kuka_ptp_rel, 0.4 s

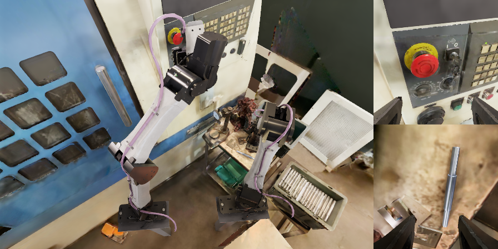R joints -25 126 59 -18 3 94, 306 -363 83, 4 -7 -100, -87 48 -7, 41. L joints -49 105 135 -49 -58 -16, 386 -20 688, 97 17 -17, 18 -98 0, 66. Camera -145 14 1046, 56 -2 -83, -8 -100 -3

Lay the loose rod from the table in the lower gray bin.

R: PTP_REL {A1 0.09, A2 1.36, A3 0.33, A4 1.00, A5 -0.20, A6 0.58}
R: GRIP(42.1)
L: GRIP(66.1)
